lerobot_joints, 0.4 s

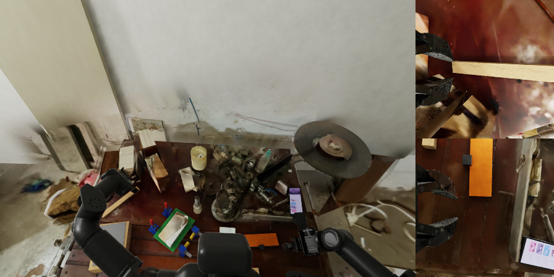R joints -73 -102 85 -133 -124 53 -41, 261 -366 74, 20 3 -98, 14 -99 -1, 39. L joints -122 57 -153 -76 -104 -31 21, 538 525 60, 35 3 -94, 56 80 23, 34. Camera -92 34 1226, 68 4 -74, 7 -100 1
{"right_j1.pos": -72.6, "right_j2.pos": -102.2, "right_j3.pos": 85.2, "right_j4.pos": -133.0, "right_j5.pos": -124.5, "right_j6.pos": 53.2, "right_j7.pos": -40.6, "right_grip.pos": 41, "left_j1.pos": -122.5, "left_j2.pos": 56.7, "left_j3.pos": -153.4, "left_j4.pos": -75.8, "left_j5.pos": -103.8, "left_j6.pos": -31.3, "left_j7.pos": 21.4, "left_grip.pos": 36}

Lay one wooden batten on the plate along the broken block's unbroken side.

{"right_j1.pos": -72.6, "right_j2.pos": -102.2, "right_j3.pos": 85.2, "right_j4.pos": -133.0, "right_j5.pos": -124.5, "right_j6.pos": 53.2, "right_j7.pos": -40.6, "right_grip.pos": 42, "left_j1.pos": -114.2, "left_j2.pos": 54.2, "left_j3.pos": -151.5, "left_j4.pos": -70.6, "left_j5.pos": -102.0, "left_j6.pos": -27.0, "left_j7.pos": 20.1, "left_grip.pos": 49}
